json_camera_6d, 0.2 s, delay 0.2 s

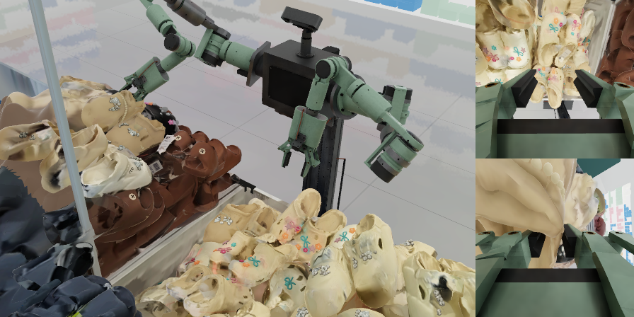R -422 -240 1988, -76 42 50, -47 -88 3, 25. L 175 32 1630, -20 85 49, -82 -42 39, 55. Camera 2248, 0 -83 -56
{"right": {"position": [-0.422, -0.240, 1.988], "rotation": [-0.452, 0.211, -0.867, -0.469, -0.883, 0.029], "gripper": 0.025}, "left": {"position": [0.175, 0.032, 1.630], "rotation": [-0.540, 0.324, -0.777, -0.817, -0.424, 0.392], "gripper": 0.055}}

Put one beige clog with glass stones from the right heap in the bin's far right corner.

{"right": {"position": [-0.389, -0.288, 1.944], "rotation": [-0.464, 0.179, -0.867, -0.493, -0.866, 0.085], "gripper": 0.000}, "left": {"position": [0.176, 0.033, 1.632], "rotation": [-0.538, 0.326, -0.778, -0.819, -0.420, 0.391], "gripper": 0.056}}
